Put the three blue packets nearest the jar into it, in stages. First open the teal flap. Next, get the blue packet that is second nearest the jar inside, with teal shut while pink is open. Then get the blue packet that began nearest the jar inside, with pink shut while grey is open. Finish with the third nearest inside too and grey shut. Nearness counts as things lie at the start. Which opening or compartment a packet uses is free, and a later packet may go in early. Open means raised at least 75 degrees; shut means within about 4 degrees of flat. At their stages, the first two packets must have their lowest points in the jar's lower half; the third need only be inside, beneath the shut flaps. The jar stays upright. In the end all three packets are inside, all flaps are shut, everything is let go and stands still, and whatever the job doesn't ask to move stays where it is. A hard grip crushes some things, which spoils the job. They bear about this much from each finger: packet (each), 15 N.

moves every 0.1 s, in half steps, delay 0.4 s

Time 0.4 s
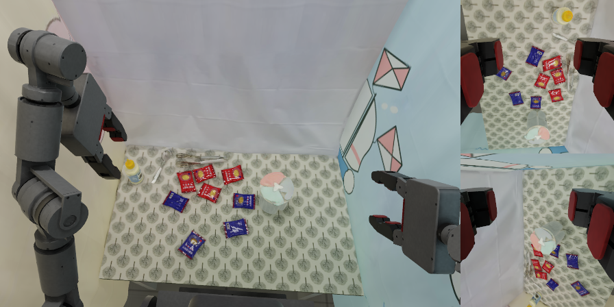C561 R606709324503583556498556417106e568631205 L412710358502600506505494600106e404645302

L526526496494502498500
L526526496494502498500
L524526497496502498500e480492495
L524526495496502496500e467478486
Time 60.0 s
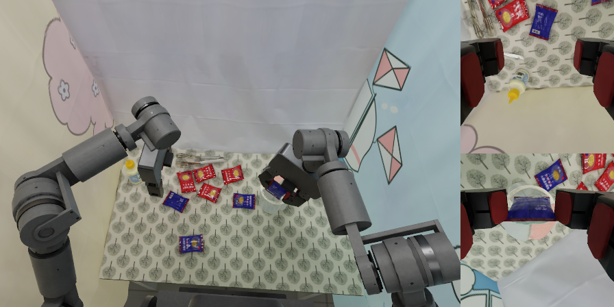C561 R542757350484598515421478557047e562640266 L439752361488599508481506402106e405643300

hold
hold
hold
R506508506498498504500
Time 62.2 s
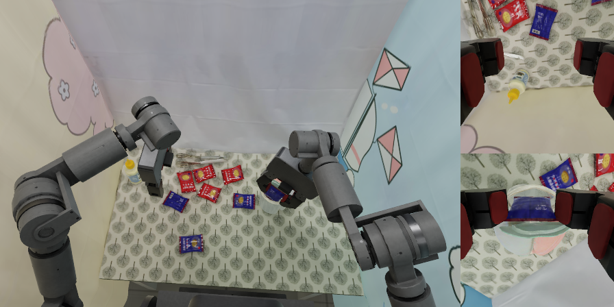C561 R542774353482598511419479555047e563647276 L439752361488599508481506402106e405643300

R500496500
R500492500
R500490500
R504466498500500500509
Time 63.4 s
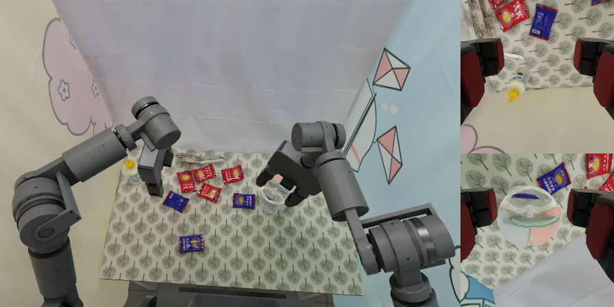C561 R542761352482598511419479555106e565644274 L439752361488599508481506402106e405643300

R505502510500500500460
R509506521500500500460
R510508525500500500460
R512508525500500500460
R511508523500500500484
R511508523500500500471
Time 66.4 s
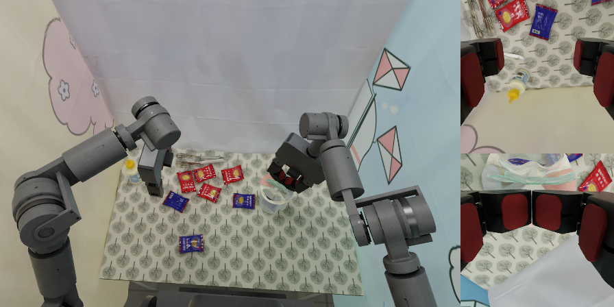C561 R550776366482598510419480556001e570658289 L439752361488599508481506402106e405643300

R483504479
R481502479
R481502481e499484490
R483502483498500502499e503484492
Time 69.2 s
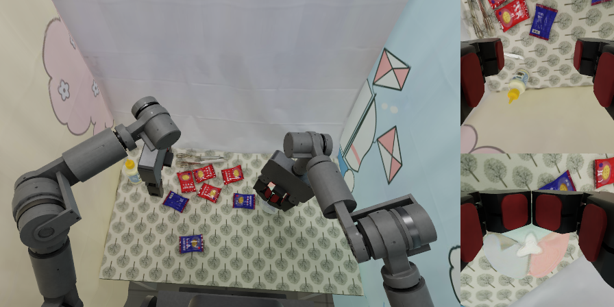C561 R536780350479598505420480557001e564651280 L439752361488599508481506402106e405643300

R498504498
R500504498
hold
hold
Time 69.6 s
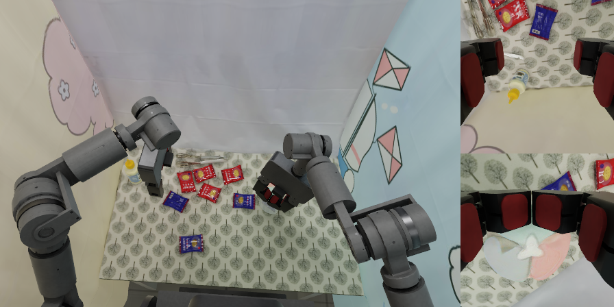C561 R536781350479598505420480557001e563651280 L439752361488599508481506402106e405643300

hold
hold
R498502500
R498504500
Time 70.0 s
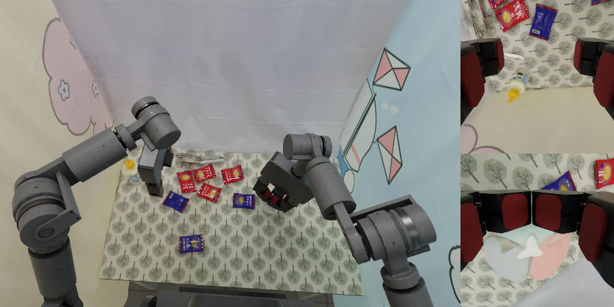C561 R536781350479598506420480557001e563651279 L439752361488599508481506402106e405643300

R500500500
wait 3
R500484500
R500470500
R500440498500500500540
R500414500500500500540
R500444502500500500540
R502484500500500500540
R500500498500500500540
R500500500500500500531
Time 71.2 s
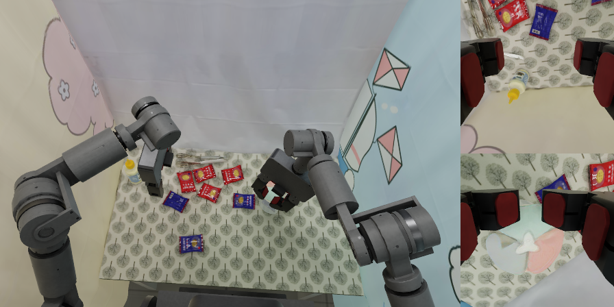C561 R535772349479598505420480556026e564649278 L439752361488599508481506402106e405643300

R500500500500500500527
R500500500500500500509
hold
hold
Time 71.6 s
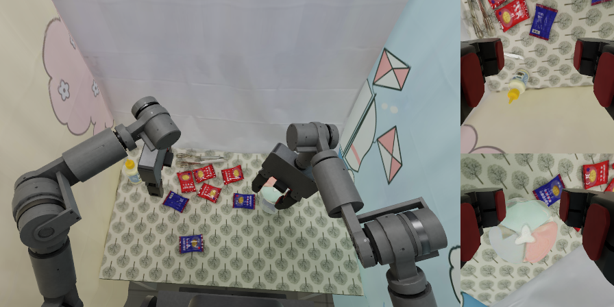C561 R536767349479598506420479556091e565647277 L439752361488599508481506402106e405643300

R491502491502508502500
R483502483504514504500
R479498483506516506500
R481498483504514506500
R479506489506514508500e504470464
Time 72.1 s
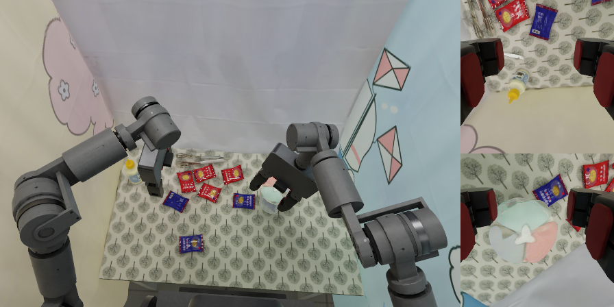C561 R536768349479598506421479557106e564647276 L439752361488599508481506402106e405643300

R478512493511516511500
R476512495513516511500
R484508499508512507500
R484510501508512507500e521476483
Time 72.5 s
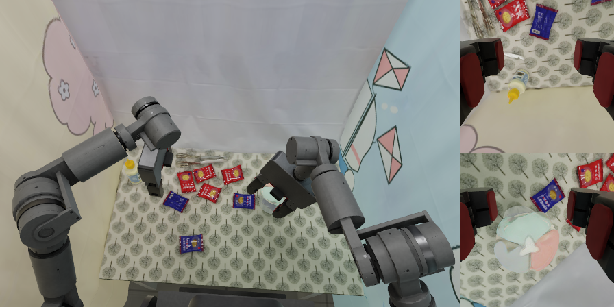C561 R531768344476596511428474565106e562642268 L439752361488599508481506402106e405643300

R480516501511514509500e529472482
R478516501511516511500
R482510503508512507500
R484514503508512507500
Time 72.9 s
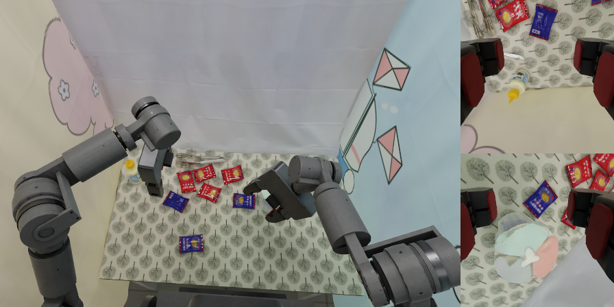C561 R527771343471593520437465570106e562637260 L439752361488599508481506402106e405643300

R484518505509514509500e526486504
R484518507511516509500e531486512
R484516505508514507500
R486518505506514508500
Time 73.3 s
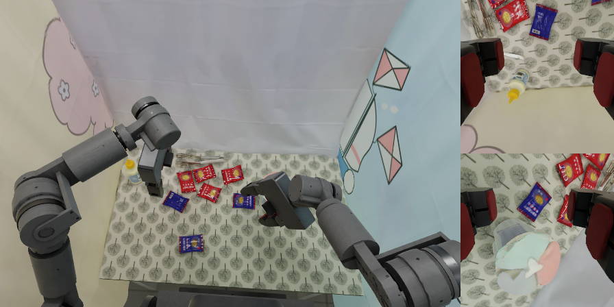C561 R523775343467590530447457573106e565633257 L439752361488599508481506402106e405643300

R486522507506516508500
R487524509506518508500
R485520509506516506500
R487522509504516506500
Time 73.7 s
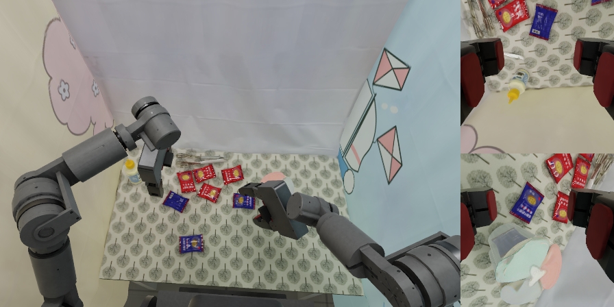C561 R520778344466585539458449575106e568631258 L439752361488599508481506402106e405643300

R489522513504516506500e508516540
R491524513502516506500
R489522513502516504500
R489522513500516502500
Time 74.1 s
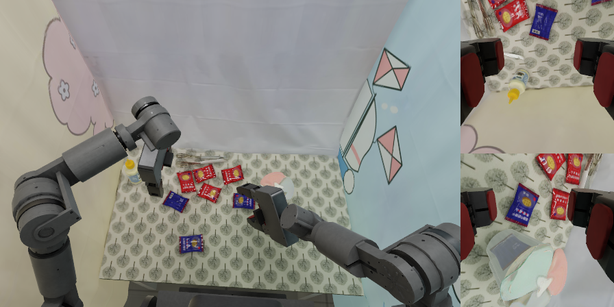C561 R516782346466582547470443577106e570633263 L439752361488599508481506402106e405643300

R491522517498516502500e485522519
R493522516498518504500e498522528
R495518512496518504500
R493516512494514502500
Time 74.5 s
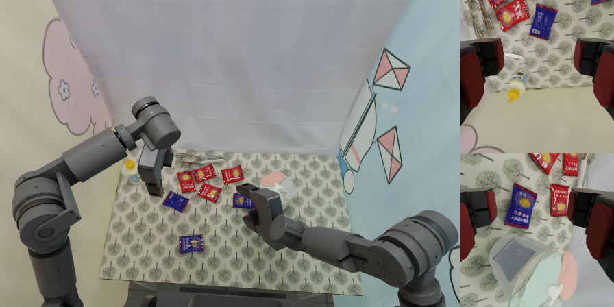C561 R514787349470580552481441579106e568637269 L439752361488599508481506402106e405643300

R493520514492516502500e553528575
R497520514490518503500e561534582
R501514510492512500500
R500514508490510501500
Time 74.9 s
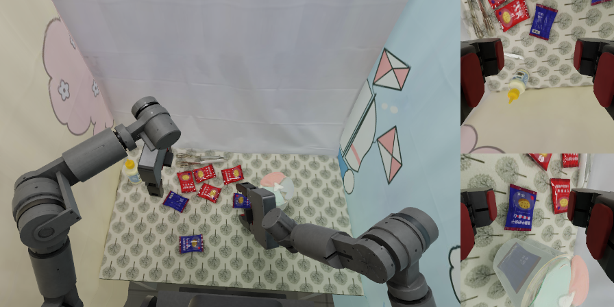C561 R512791352474580554491442581106e565642272 L439752361488599508481506402106e405643300

R497512512488512501500
R497512510488512503500
R503512514490512501500
R500508506494506500500e522526527
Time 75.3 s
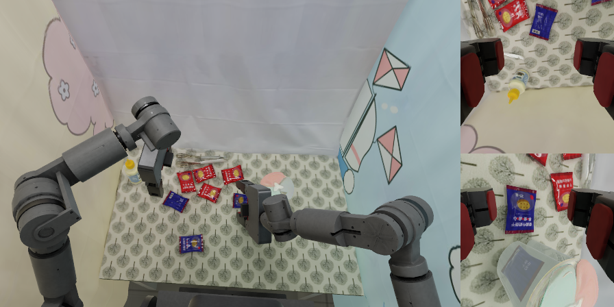C561 R511794355478583552500447585106e573647284 L439752361488599508481506402106e405643300

R500506504492506502500e528530530
R500508508488508503500
R498508508488508501500
R500508506488508501500
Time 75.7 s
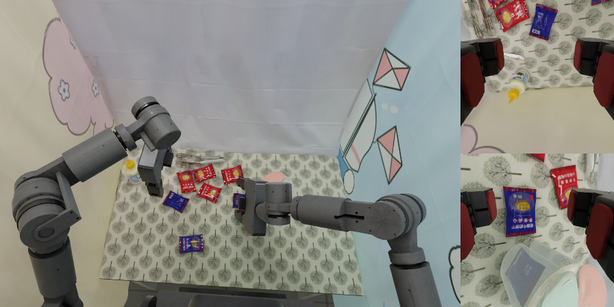C561 R511796358481586548507453588106e579653292 L439752361488599508481506402106e405643300

R498508504488508503500
R498506502492504502500
R500504502492504500500
R500504504490506503500
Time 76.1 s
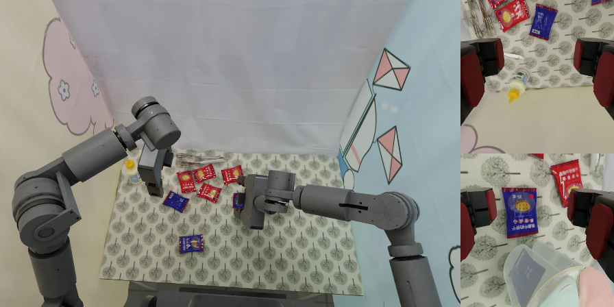C561 R511797360483589542512460591106e584659297 L439752361488599508481506402106e405643300

R500506504488506503500
R500506504488506503500
R500504502490504503500
R500504502490504503500
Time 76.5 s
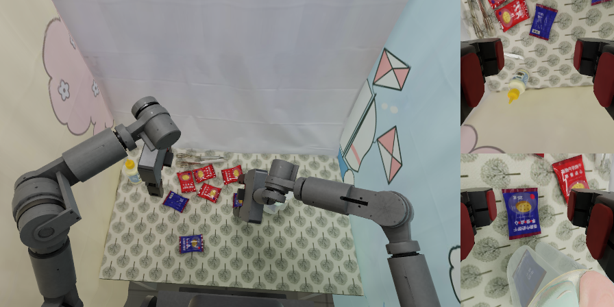C561 R510798361483591537516466593106e586664300 L439752361488599508481506402106e405643300

R500502502494504500500
R500504500492504500500
R500504502488504503500
R500504502486506505500
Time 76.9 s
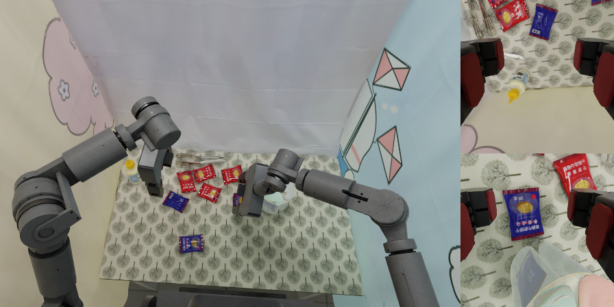C561 R511799362483594530520473594106e587668303 L439752361488599508481506402106e405643300

R500504502486506505500e488512501
R500504502486504503500e482510499
R498502500490502503500
R498502498488504505500
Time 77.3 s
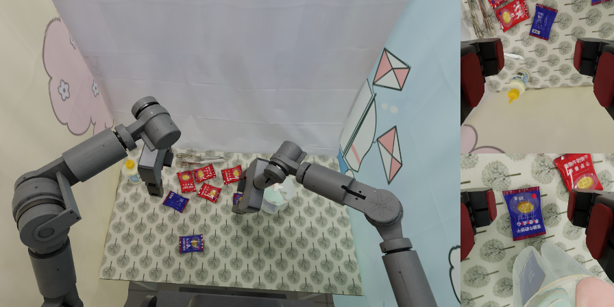C561 R511799363482595524524480595106e587672304 L439752361488599508481506402106e405643300

R500504500482506505500
R500504502480506505500
R498502496488504505500
R496502492
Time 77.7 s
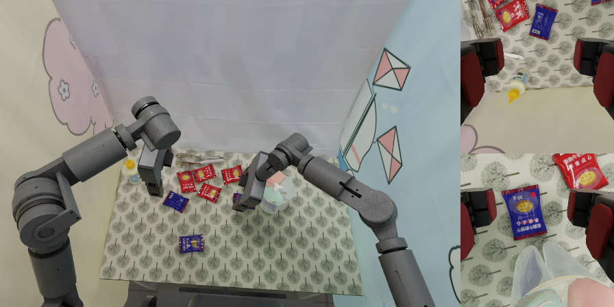C561 R512800364480597517527489596106e585676305 L439752361488599508481506402106e405643300

Re496492496
Re494492496
hold
hold
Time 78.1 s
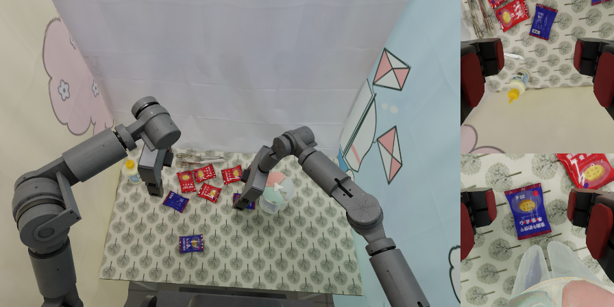C561 R512801365478597508531499595106e581682305 L439752361488599508481506402106e405643300

hold
hold
hold
hold
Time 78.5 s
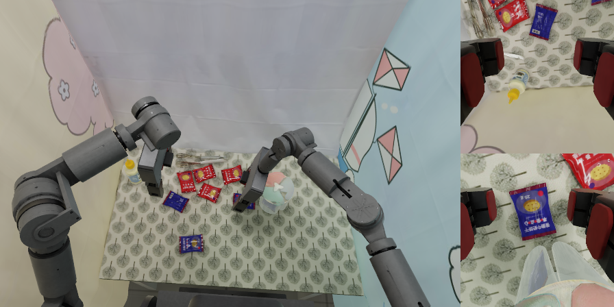C561 R512801363478597507531501595106e580681305 L439752361488599508481506402106e405643300

hold
R498512502
R496524502
R496528502
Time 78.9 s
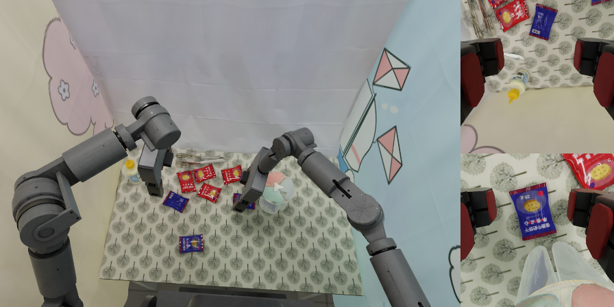C561 R512801363478597507531501595106e580681305 L439752361488599508481506402106e405643300

R498530500
R498530502
R498526502
R498524500500500500485
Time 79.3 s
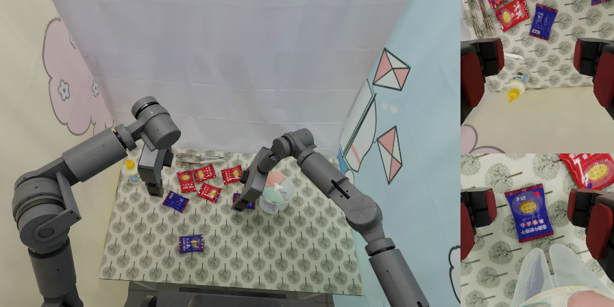C561 R511804364477597507531500595106e580683305 L439752361488599508481506402106e405643300

R500524500500500500485
R500516500500500500490
R500506500500500500481
R497502488500500498500
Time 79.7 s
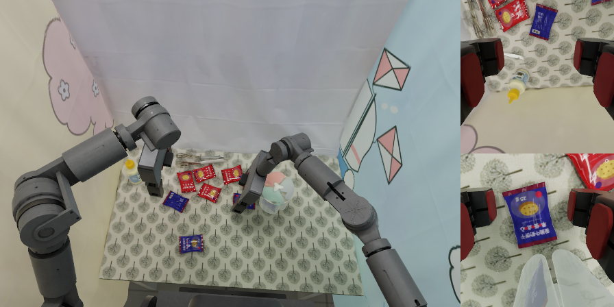C561 R511809364477597507531500595093e578686305 L439752361488599508481506402106e405643300

R495502476500500496511
R494500474500500494500e486484493
R492500472e481484491
R490500473498500496508
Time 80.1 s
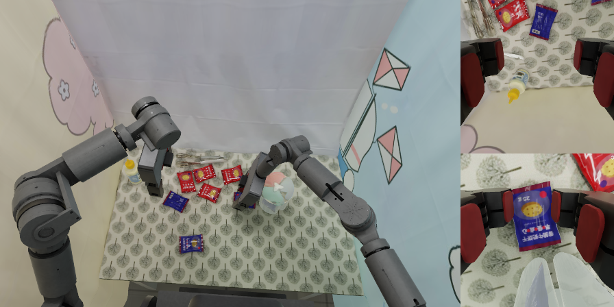C561 R511812364478597507531500595069e578688305 L439752361488599508481506402106e405643300

R495500484
R497500484
R495502476500500496507
R494500474500500494500
